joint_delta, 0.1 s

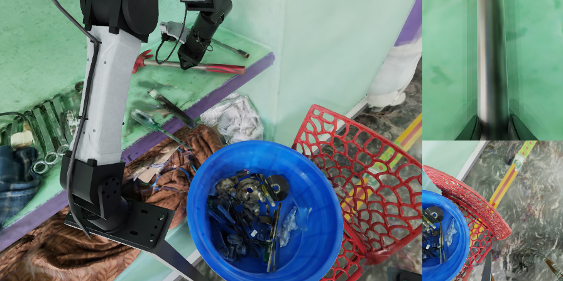R joints -13 77 99 -84 -7 -11, 276 -325 307, 47 1 -88, -1 -100 -2, 98. L joints -7 139 111 -60 -38 -97, 480 320 20, 10 61 -79, 99 -4 10, 19. Camera -81 -4 410, 56 30 -77, 30 -94 -15

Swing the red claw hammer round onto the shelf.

L530572647414475433488
